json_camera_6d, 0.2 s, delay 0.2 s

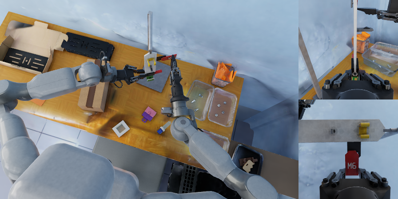R 101 -176 1025, -11 -97 21, 1 -21 -98, 33. L -10 -124 1159, 86 -9 50, 24 94 -25, 18. Camera 1282, 0 -28 -96
{"right": {"position": [0.101, -0.176, 1.025], "rotation": [-0.994, 0.105, -0.032, 0.009, -0.214, -0.977], "gripper": 0.033}, "left": {"position": [-0.010, -0.124, 1.159], "rotation": [0.448, -0.336, -0.829, 0.241, 0.938, -0.250], "gripper": 0.018}}

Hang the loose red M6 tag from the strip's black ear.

{"right": {"position": [0.099, -0.172, 1.037], "rotation": [-0.930, -0.006, -0.368, 0.354, -0.288, -0.890], "gripper": 0.000}, "left": {"position": [-0.010, -0.124, 1.159], "rotation": [0.448, -0.336, -0.828, 0.240, 0.938, -0.250], "gripper": 0.000}}
